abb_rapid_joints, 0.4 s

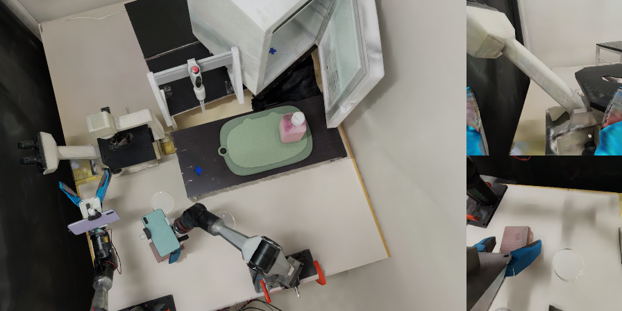R joints 41 109 -80 43 54 56, 220 121 49, -14 59 -80, 98 19 -3, 120. L joints 2 90 -34 3 -53 143, 522 294 218, 100 2 1, 2 -99 -12, 142. Camera 172 -140 1534, 20 -6 -98, -30 -96 0
T_ROB_R: MoveAbsJ [41.4,108.7,-79.8,42.9,54.5,56.4], vmax, fine, tool0;
T_ROB_R: g_MoveTo 120.2;
T_ROB_L: MoveAbsJ [2.2,89.8,-34.2,2.8,-52.8,143.1], vmax, fine, tool0;
T_ROB_L: g_MoveTo 142.0;

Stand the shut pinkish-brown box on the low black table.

T_ROB_R: MoveAbsJ [42.3,110.0,-79.0,43.9,52.4,55.4], vmax, fine, tool0;
T_ROB_R: g_MoveTo 93.3;
